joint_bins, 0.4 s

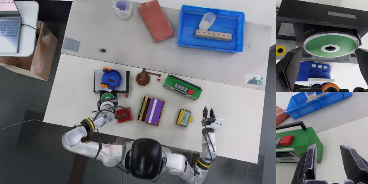R joints 18 -35 -40 -30 67 43 -1, 267 -296 118, 94 1 -35, -12 -93 -34, 30. L joints 37 118 32 -41 32 -5 -52, 247 216 114, 51 17 -84, -32 95 0, 67. Camera 106 41 1333, 16 2 -99, 14 -99 0

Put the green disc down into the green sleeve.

128 128 128 128 128 128 128 98 118 118 132 124 123 117 116 187
